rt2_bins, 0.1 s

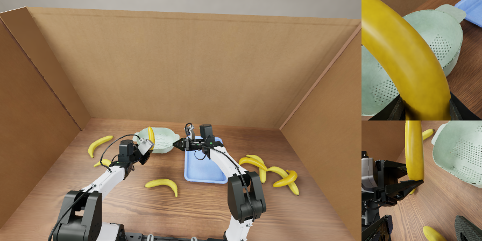R 409 16 228, 17 91 -37, 53 -40 -75, 58. L 412 177 162, 75 -40 -52, -58 -79 -22, 35. Camera -49 -19 901, 69 3 -72, 6 -100 2

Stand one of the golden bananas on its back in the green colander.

0 129 129 128 128 129 129 95 127 125 129 129 128 125 255
